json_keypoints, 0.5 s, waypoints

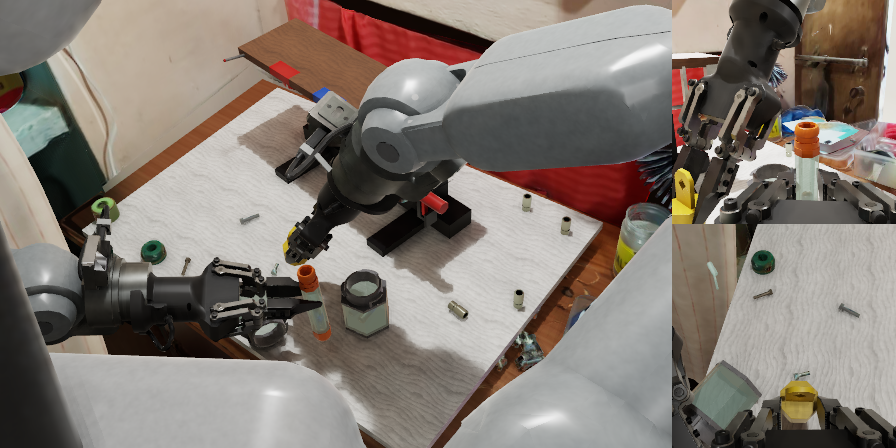R 460 -8 103, 22 52 -83, 92 -39 0, 30. L 367 -42 127, 20 -96 -19, -98 -20 0, 20. Camera -123 -199 736, 69 16 -70, 12 -99 -12
{"right": {"points": [434.1, -70.4, 201.9, 437.1, 1.8, 102.8, 483.6, -17.7, 102.9]}, "left": {"points": [344.0, 73.3, 150.1, 347.9, -46.1, 127.1, 387.0, -38.1, 127.0]}}

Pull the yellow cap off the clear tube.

{"right": {"points": [434.7, -78.7, 168.1, 448.2, -15.4, 65.1, 482.2, -34.9, 65.1]}, "left": {"points": [344.3, 73.4, 150.2, 354.5, -44.7, 127.0, 380.9, -39.4, 127.0]}}
